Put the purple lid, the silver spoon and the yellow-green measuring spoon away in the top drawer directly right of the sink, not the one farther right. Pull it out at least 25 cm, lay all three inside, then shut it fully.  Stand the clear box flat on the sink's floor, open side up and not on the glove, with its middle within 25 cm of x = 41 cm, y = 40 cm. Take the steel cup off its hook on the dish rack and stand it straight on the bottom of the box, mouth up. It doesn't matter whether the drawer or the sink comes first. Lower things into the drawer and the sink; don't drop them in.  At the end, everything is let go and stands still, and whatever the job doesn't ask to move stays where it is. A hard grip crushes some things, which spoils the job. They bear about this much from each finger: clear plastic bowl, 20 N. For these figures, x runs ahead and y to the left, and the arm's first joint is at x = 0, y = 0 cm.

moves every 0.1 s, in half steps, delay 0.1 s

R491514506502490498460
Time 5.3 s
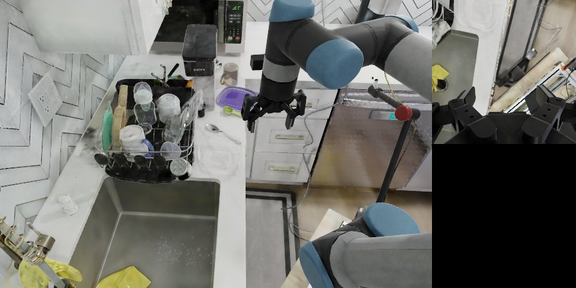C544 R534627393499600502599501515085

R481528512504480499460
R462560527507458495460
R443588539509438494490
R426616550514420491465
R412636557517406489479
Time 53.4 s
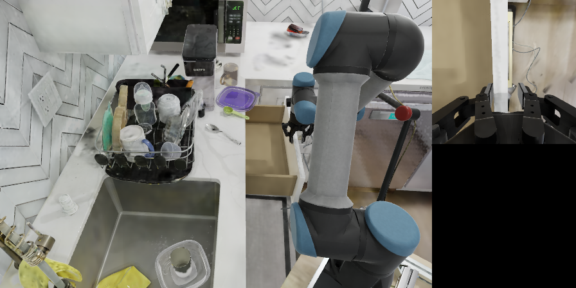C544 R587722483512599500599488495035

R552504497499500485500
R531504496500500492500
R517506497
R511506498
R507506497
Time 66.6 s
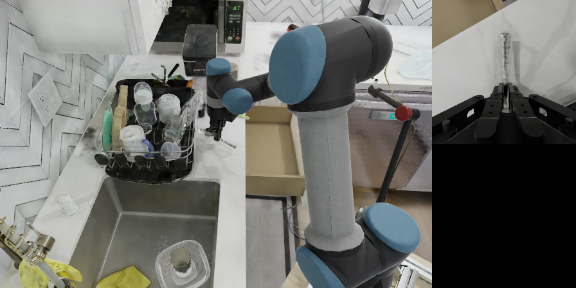C544 R504693459500600500453500412006

R674456518500458500494
R699472524500454500494
R713480527500452500494
R721486528500450500494
R711496526500454500494
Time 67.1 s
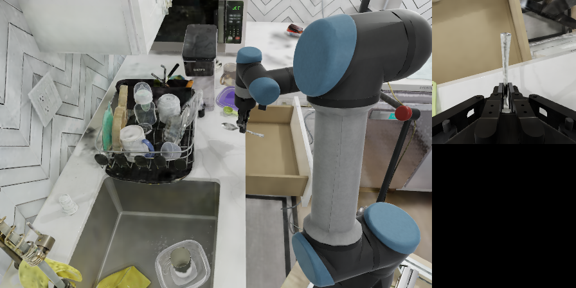C544 R528687462500600500472500404006

R699508526500456500494
R663544520500464500494
R629576517500472500494
R585624512500482500494
R552666507500488500494
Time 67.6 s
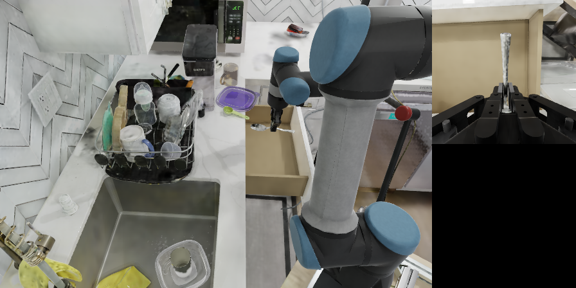C544 R557692466500600501494501400006

R528696502
R514716501
R507722497
R503722497
R501706496
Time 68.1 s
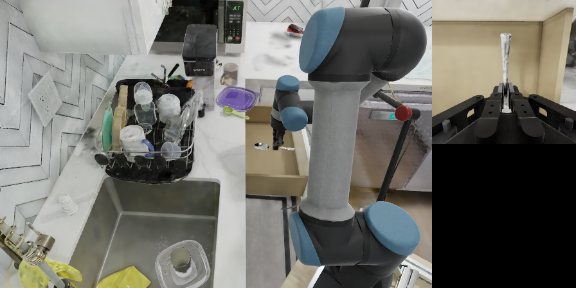C544 R559722467500600501497501400006

R501688496
R501652496
R500622498
R500592498
R500570500
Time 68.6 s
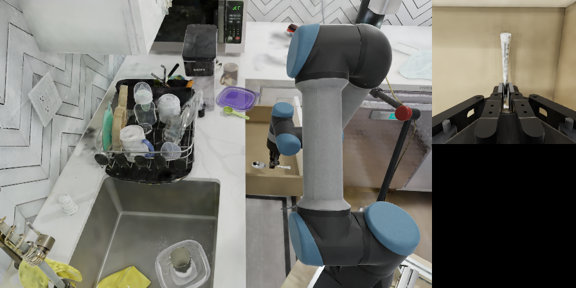C544 R559744466500600501497501400006

R500548500
R500532500
R500520500
R500512502
R500508502
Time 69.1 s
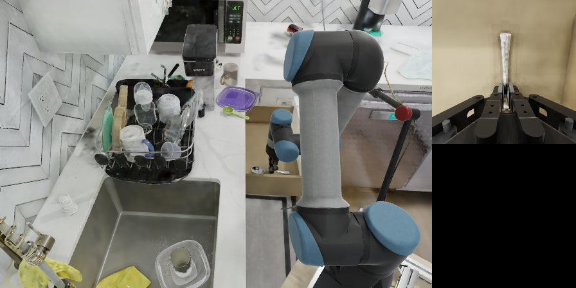C544 R559750466500600501497501400006

R500506502
R500504502
hold
hold
hold
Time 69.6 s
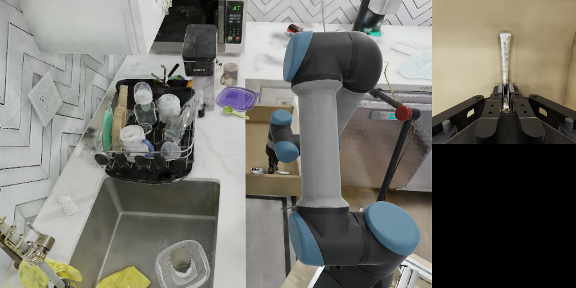C544 R559751466500600500497500400006

hold
R500498498500500500521
R500498498500500500521
R500498498500500500521
R500498498500500500521
R500476498500500500512
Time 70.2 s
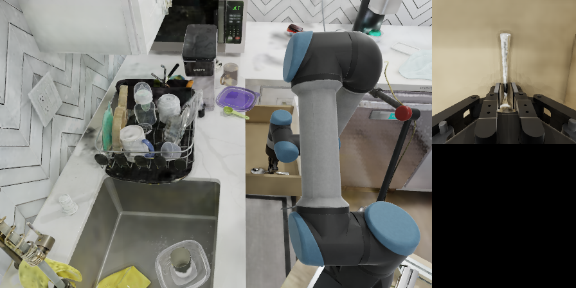C544 R559751466500600500497500400021

R500456500
R500406502
R499364504500502500500
R497324516500508500500
R495296525500512500500
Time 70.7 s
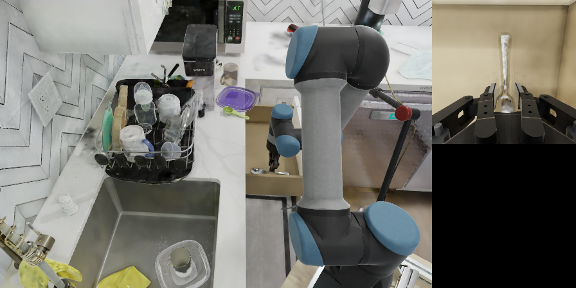C544 R559742466500600500497500400027

R492282539500518500500
R490274549500522500500
R481274559500526500500
R473276568500528500500
R450310581500530500500
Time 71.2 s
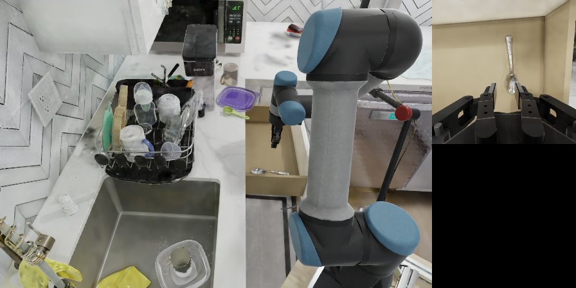C544 R558711472500600499487499401027

R429342593502530500500
R398402607502530500500
R373452618502528500500
R365494615502526500500
R367520609500522500500
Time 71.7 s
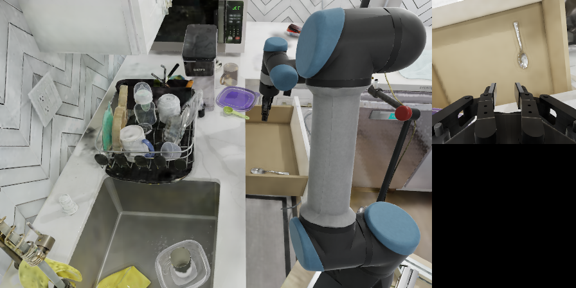C544 R544690488500600500471500404027

R387530589500518500500
R407530570500514500500
R439522546500510500500
R461516529500506500500
R480510516
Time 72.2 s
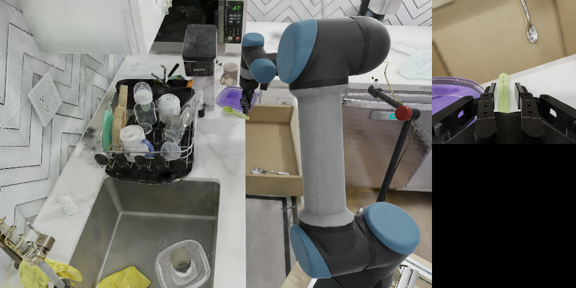C544 R530694499500600500463500407027

R490506508
R495504505
R497504503
R498504502
hold
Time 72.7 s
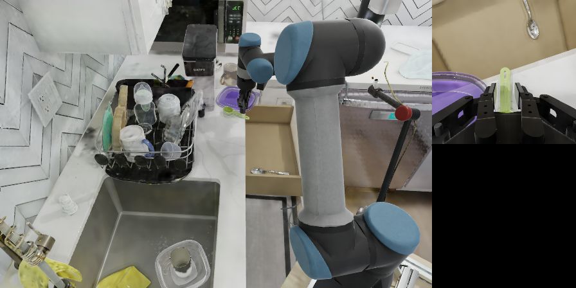C544 R529694500500600500462500407027

hold
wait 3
R502506500
R502512498
R502518498
R503524497
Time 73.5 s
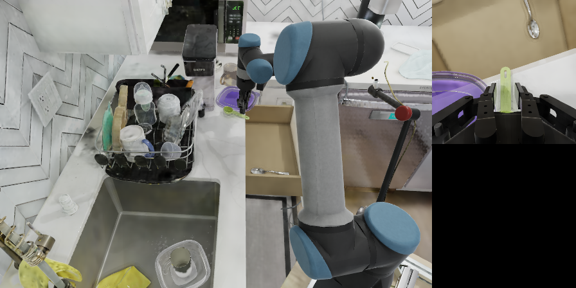C544 R529695500500600500463500407027

R503528497
R503530497
R503532497
R503532497
R503526497
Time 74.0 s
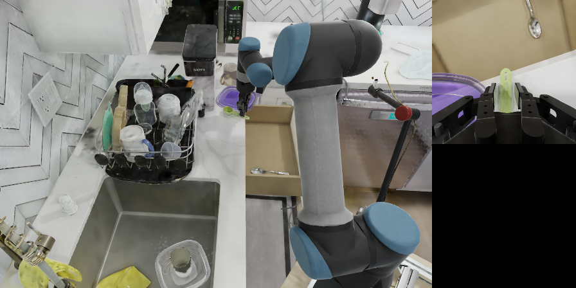C544 R529699500500600501463500407027

R503518497
R503512497
R503508497
R503506497
R503506497
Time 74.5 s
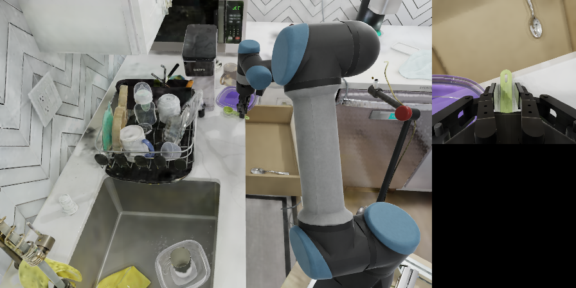C544 R529701500500600501463500407027

R503504497
R502504498
hold
hold
hold
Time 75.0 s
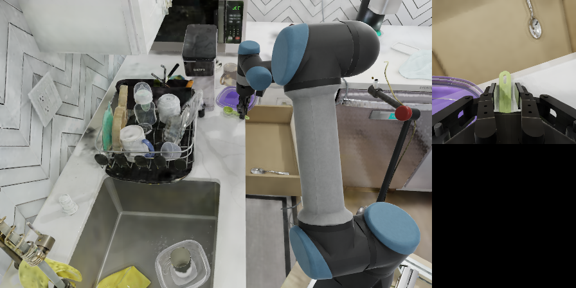C544 R529701500500600500463500407027

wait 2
R500498500500500500473
R500498500500500500473
R500498500500500500473
hold
R500498500500500500484
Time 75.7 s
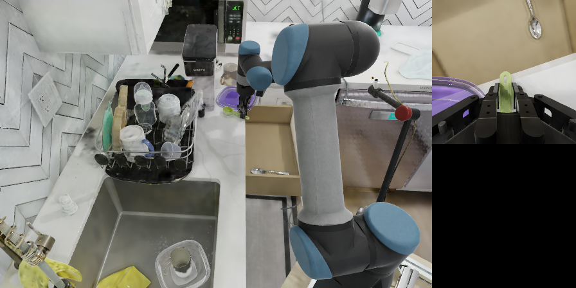C544 R529701500500600500463500407016

R500498500500500500484
R500498500500500500484
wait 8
R504480499500498500490
R511462496500496500490
R532434486500490500490
R551410480500484500490
R588412461500474500490
R620424446502468500490
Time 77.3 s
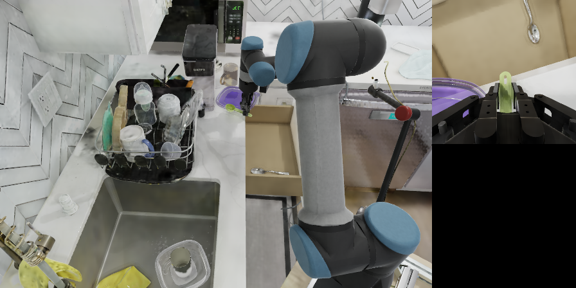C544 R532696499500600499466499406016

R649442432502462500490
R668458421502458500490
R664484422502460500490
R652504428502462500490
R619548441502470500490
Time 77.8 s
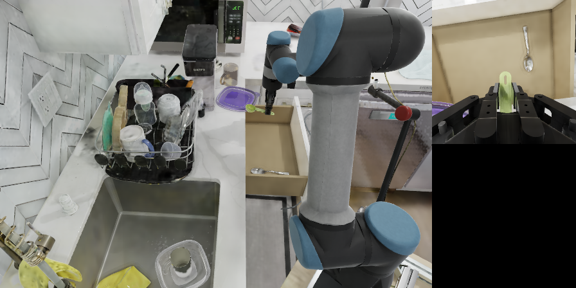C544 R554688489500600499485499401016

R589586456502478500490
R555632473500486500490
R530666484500492500490
R514692491
R503708495
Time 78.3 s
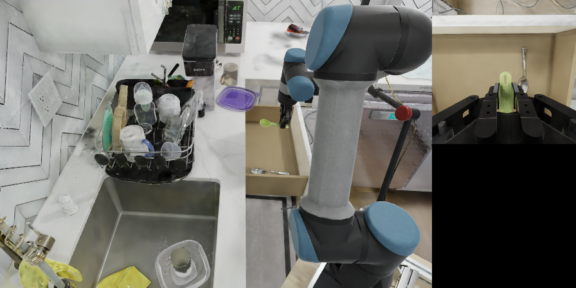C544 R567705483500600500496500400016

R499710496
R497710495
R497690495
R497672495
R497636497
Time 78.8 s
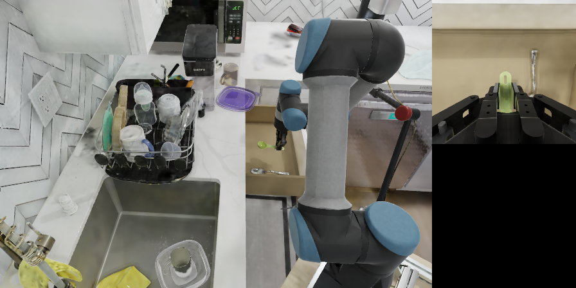C544 R567736482500600499496499400016

R496608499
R496580501
R495562503
R495540503
R495524503
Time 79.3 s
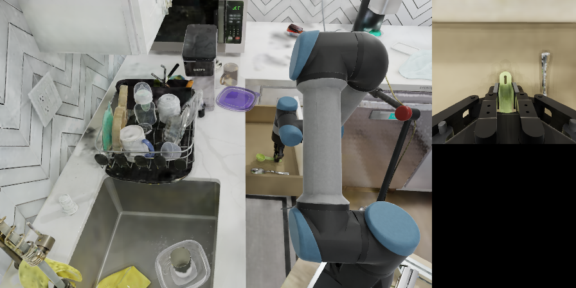C544 R567749482500600499496499400016

R495514503
R495506503
R495504503
R497500503
hold
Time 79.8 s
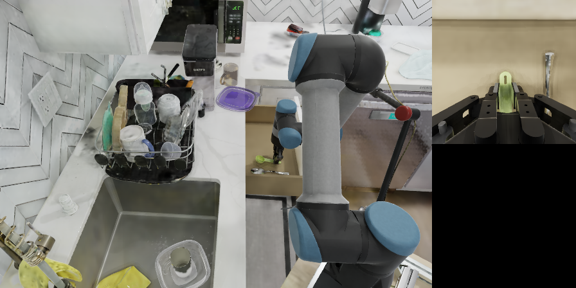C544 R567752482500600499496499400016

hold
hold
hold
R500500500500500500516
R500500500500500500516
R500500500500500500516
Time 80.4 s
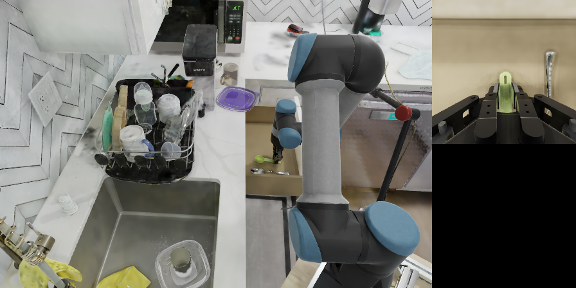C544 R567752482500600500496500400016

R500498500500500500516
R500478500500500500511
R500456500
R500406502
R500362502
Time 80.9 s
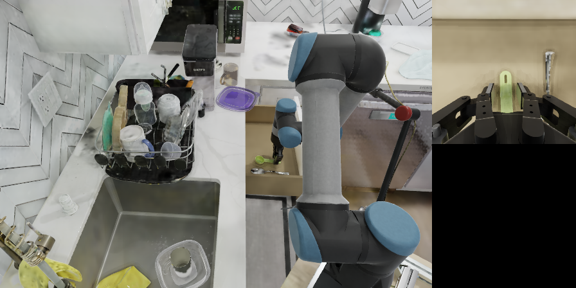C544 R567750483500600500496500400032

R496320511500506500500
R494294519500512500500
R489278530500518500500
R488270538502522500500
R477270548502524500500
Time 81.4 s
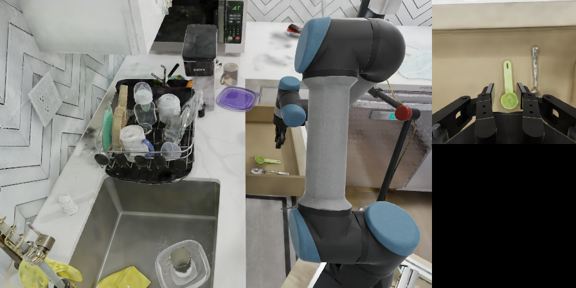C544 R566721486500600499491499400032

R468272555502526500500
R437304564502528500500
R409336571502530500500
R367392578502530500500
R335438584500530500500
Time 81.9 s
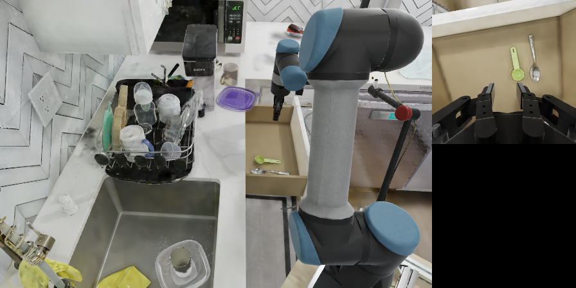C544 R559694494500600500479500402032

R312480585500530500500
R300510584500528500500
R310524576500524500500
R324532567500522500500
R358528554500518500500
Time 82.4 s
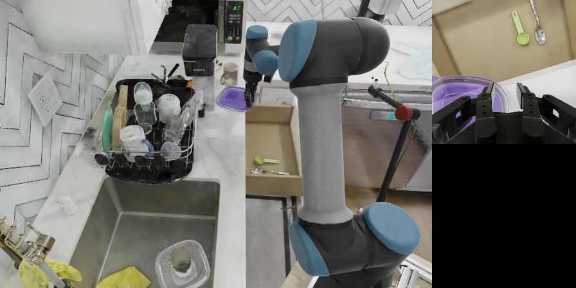C544 R532690507500600500464500407032

R389524542500514500500
R427518527500510500500
R456512515
R478508508
R489504504
